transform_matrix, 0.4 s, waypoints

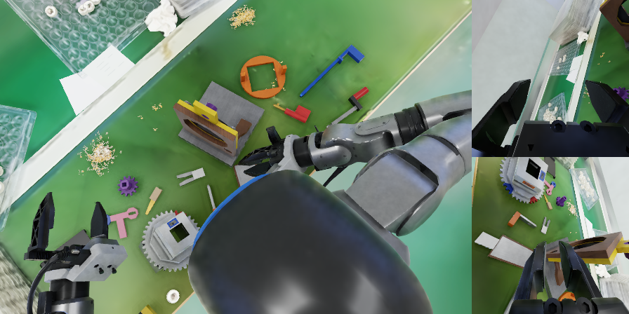R 153 -73 126, 48 67 -57, 81 -8 58, 17. L 276 160 232, 77 -60 -19, -45 -30 -84, 75. Camera 91 14 765, 14 -13 -98, -69 -72 0
right matrix: -0.338 0.810 0.479 0.153 0.742 -0.084 0.665 -0.073 0.579 0.580 -0.573 0.126; gripper: 0.017
left matrix: -0.448 -0.447 0.775 0.276 -0.739 -0.303 -0.602 0.160 0.503 -0.842 -0.195 0.232; gripper: 0.075

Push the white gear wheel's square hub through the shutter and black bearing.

right matrix: -0.024 0.972 0.234 0.138 0.703 -0.150 0.696 -0.029 0.711 0.181 -0.679 0.093; gripper: 0.016
left matrix: -0.704 -0.221 0.675 0.275 -0.682 -0.053 -0.729 0.148 0.197 -0.974 -0.113 0.229; gripper: 0.077
